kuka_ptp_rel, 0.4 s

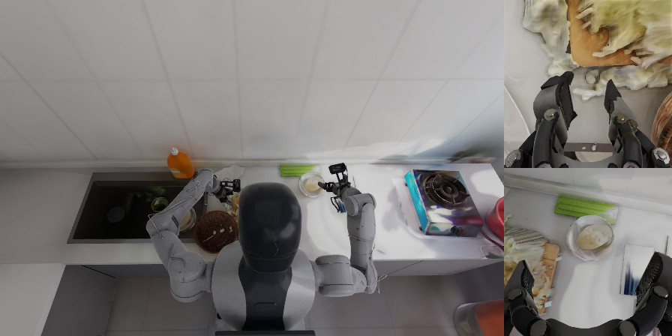R joints -77 -51 112 -124 -38 -3 79, 459 -352 292, 78 20 -59, 24 -97 -2, 121. L joints 26 -55 -22 -68 43 -57 -45, 479 159 53, 2 -41 -91, -100 -4 0, 33. Camera -147 36 1379, 53 -1 -85, -1 -100 0

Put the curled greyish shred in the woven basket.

L: PTP_REL {A1 -11.11, A2 -0.40, A3 19.92, A4 4.38, A5 3.76, A6 -0.50, A7 18.99}
L: GRIP(33.9)
